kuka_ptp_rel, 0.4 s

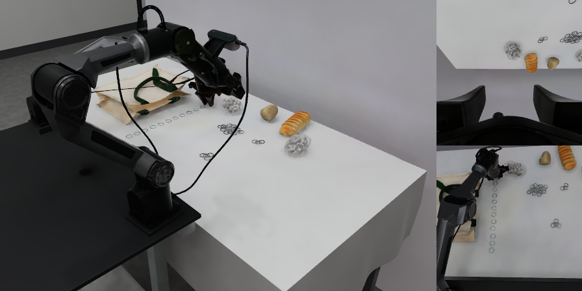R joints -2 51 -44 -1 46 1, 246 -291 324, 71 2 -71, -2 100 1, 58. L joints -16 161 -139 13 58 -35, 575 189 13, 30 8 -95, -26 96 0, 21. Camera -383 -967 727, 56 64 -52, 75 -66 0

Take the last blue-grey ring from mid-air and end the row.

R: PTP_REL {A1 -0.42, A2 -0.13, A3 -0.18, A4 0.61, A5 0.04, A6 -0.69}
R: GRIP(59.3)
L: PTP_REL {A1 -0.11, A2 0.34, A3 -0.60, A4 0.23, A5 0.46, A6 -0.43}
L: GRIP(10.3)
